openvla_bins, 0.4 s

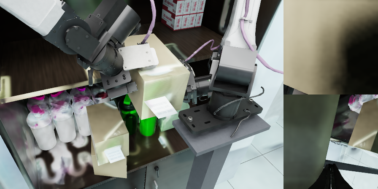R 69 -5 675, -97 17 16, 22 42 88, 0. L -46 -56 585, 23 13 97, 27 94 -19, 85. Camera 830, 3 -79 -61

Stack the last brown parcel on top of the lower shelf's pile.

114 154 133 121 107 107 0 113 165 133 123 115 118 240
